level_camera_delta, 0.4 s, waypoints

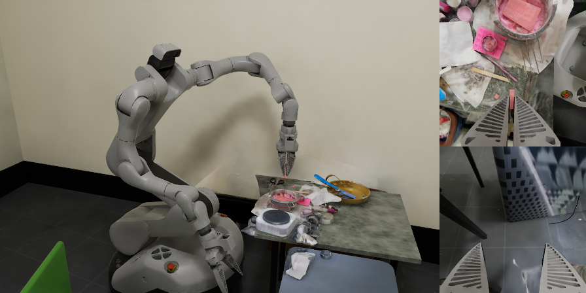R 54 1056 1277, 45 86 -23, -46 1 -89, 119. L 317 758 1704, -1 100 -1, -100 -1 6, 8. Base. Camera 842, 0 34 94, 100 0 0

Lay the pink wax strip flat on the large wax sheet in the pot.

R500500500 L491464417499493499496
